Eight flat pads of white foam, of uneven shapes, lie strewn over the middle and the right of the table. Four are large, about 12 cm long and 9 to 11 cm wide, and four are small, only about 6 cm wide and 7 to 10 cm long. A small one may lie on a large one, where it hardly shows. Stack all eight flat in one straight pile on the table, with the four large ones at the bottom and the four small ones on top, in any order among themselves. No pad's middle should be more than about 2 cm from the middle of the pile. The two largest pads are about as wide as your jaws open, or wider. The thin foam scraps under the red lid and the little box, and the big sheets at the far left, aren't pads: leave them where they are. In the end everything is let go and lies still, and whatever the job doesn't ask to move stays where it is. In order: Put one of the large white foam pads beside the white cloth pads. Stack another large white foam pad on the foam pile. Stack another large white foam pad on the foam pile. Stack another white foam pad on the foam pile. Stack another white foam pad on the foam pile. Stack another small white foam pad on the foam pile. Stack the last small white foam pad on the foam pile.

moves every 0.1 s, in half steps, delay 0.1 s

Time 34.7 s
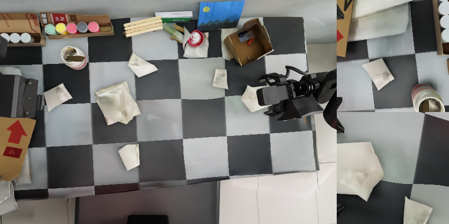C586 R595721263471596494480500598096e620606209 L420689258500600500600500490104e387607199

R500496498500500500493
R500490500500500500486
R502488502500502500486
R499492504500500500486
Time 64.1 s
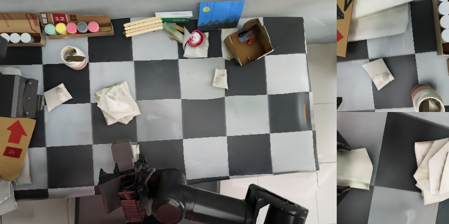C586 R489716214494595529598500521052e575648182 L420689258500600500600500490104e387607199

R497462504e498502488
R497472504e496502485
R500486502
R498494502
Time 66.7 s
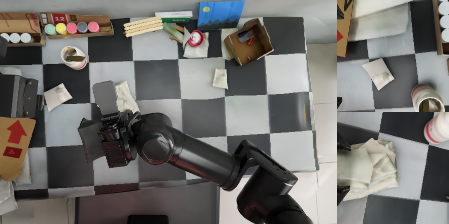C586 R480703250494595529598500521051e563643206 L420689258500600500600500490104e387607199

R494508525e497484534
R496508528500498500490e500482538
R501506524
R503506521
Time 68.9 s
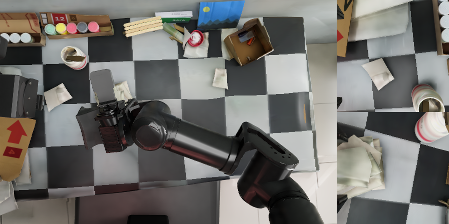C586 R479706257494595529597499522075e563639215 L420689259500600501600500490104e387608198

R524476499 L529546512514506498500
R542474502 L534558517519508497500
R546476501498498502500e555486512 L536560515519510497500
R555480500e563482511 L534558515519508497500
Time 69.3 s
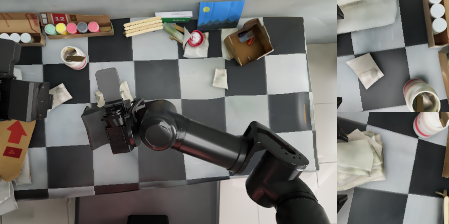C586 R485702256493596528597500523075e569638215 L425700262501599514599501485104e389612196

R568482506 L536558515517508494500
R577484501502498500500 L537562511517510494500
R547490499 L523538505510506497500
R547490497 L516524498504504499500
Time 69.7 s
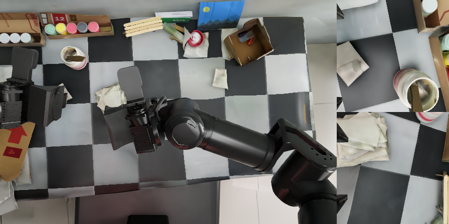C586 R498699257493595529597499524075e582634216 L431710266505597525598500480104e391617194

R557486496498498502500 L513518506506504499500
R577486501 L514524504506504499500
R550490501 L508518499
R549490499500498500500 L505510497
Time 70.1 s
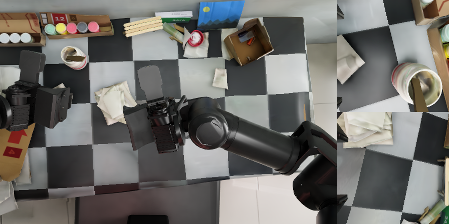C586 R509696258493595529597500525075e592631214 L433713267506596529598500478104e391618194

R559486494 L502504498
R577486499500498500500
R549490499e545470496
R549490499e543468496
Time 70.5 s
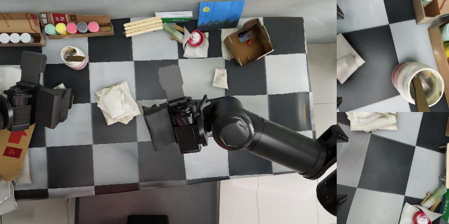C586 R520694257492595529597500526075e602625212 L433714267506596529598500478104e392619193

R559486498500496500500
R577484501
R550486501
R543490498
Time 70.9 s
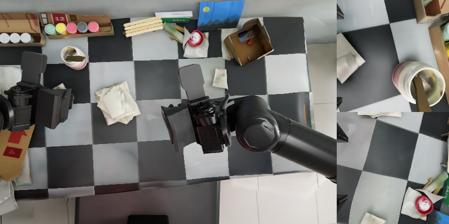C586 R532691258492595529596499527075e611619210 L433714267506596529598500478104e392619193

R541492496
R547492499500498500500
R537492497
R529494498
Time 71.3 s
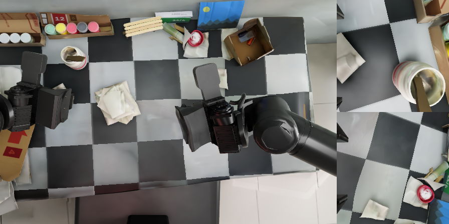C586 R539690257491595529596500529075e616614207 L433714267506596529598500478104e392619193

R522494499
R518496499
R514496498
R514496498
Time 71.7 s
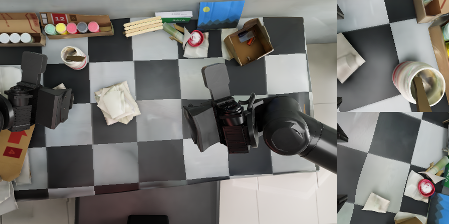C586 R543689257491595529596500529075e619611206 L433714267506596529598500478104e392619193

R512496498
R514498498
R512498498
R508498499
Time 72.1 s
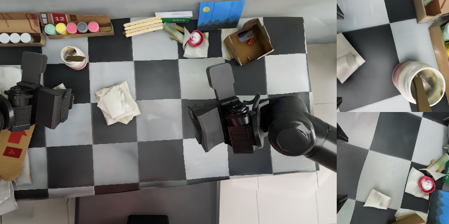C586 R545689257491595529596500529075e620609205 L433714267506596529598500478104e392619193

hold
hold
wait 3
L500510500
L500522500
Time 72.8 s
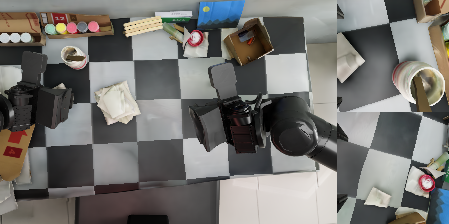C586 R545689257491595529596500529075e620609205 L433714267506595529598500478104e392619194

L501536496
L499544496
L499538496
L498526498
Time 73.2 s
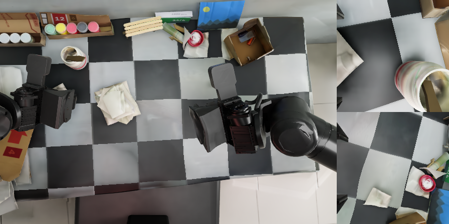C586 R545689257491595529596500529075e620609205 L433722267506596529597500478104e394621194

L498506500500500500493
L499492496500500500493
L499486496500500500486
L499486496500500498486
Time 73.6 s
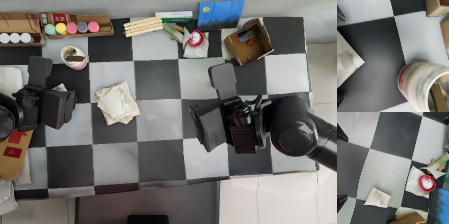C586 R545689257491595529596500529075e620609205 L433722266506596529597500478096e394622194

L498490498500500500486
L498494500500500500487
L500498502500500500491
L500498502500500500493
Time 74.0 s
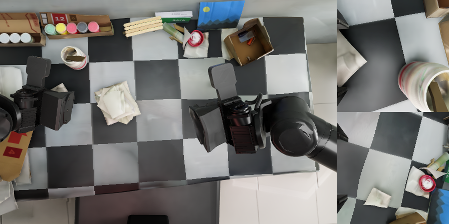C586 R545689257491595529596500529075e620609205 L433721266507595529597500478084e394621193

L498498500500500500494
L498498500500500500495
L500500500500500500495
L500492500500500500490
L498482500
L498466500500500500486
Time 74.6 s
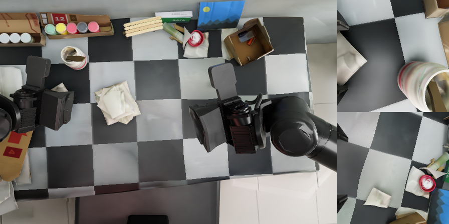C586 R545689257491595529596500529075e620609205 L433720265507596529598500478078e393620193

L500456502500500500486
L501458508502500500487
L501468508502500500492
L499482504500500500495
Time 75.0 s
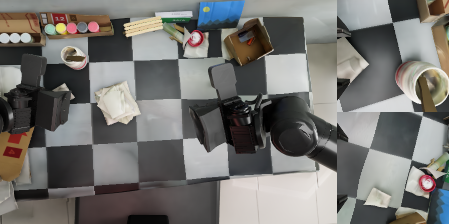C586 R545689257491595529596500529075e620609205 L433713265507596529598500478061e391619192

L499490504
L497496504e503506494
L498496502e503506494
hold
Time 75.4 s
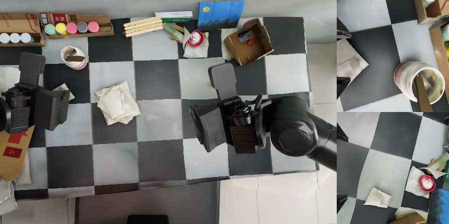C586 R545689257491595529596500529075e620609205 L433712266507596529598500478059e391619192

hold
L500496502
hold
hold
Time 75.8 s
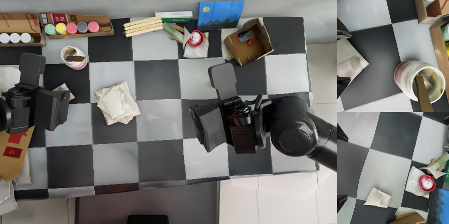C586 R545689257491595529596500529075e620609205 L433712266507596529598500478059e391619192

hold
hold
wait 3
L500502500500508500500
L500502500500516500500
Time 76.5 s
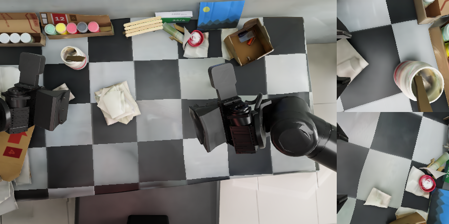C586 R545689257491595529596500529075e620609205 L433712266508596528597499476059e391618192

L502500500502528500505
L502500500502536500505
L502500498500538502508
L502500498500538502505
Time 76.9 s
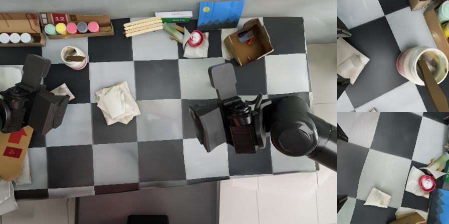C586 R545689257491595529596500529075e620609205 L434713265514595526589500454065e390616194

L502500498500540500507
L502502498500540500505
L502502500500538500507
L504502499500538500505
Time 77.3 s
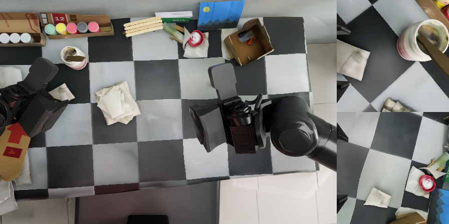C586 R545689257491595529596500529075e620609205 L434713265521595521572499431072e389612197

L500504498502538502507
L502504498502538500505
L502518498500526500500
L496530499500514502500
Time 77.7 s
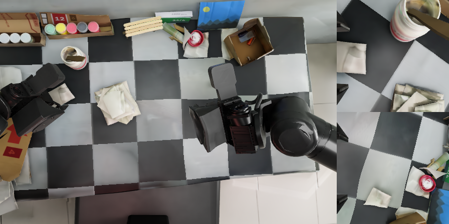C586 R545689257491595529596500529075e620609205 L435715265525595516553500415078e389611198

L498532498500506500500
L500528500e512520498
L498514498498500500493
L500498498498500500493
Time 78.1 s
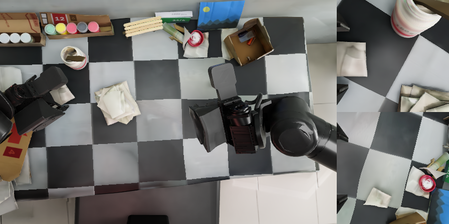C586 R545689257491595529596500529075e620609205 L435720264526595515551500414077e390613199

L498490502500500500486
L498490502500500500486
L498492502500500500486
L500496502500500500486
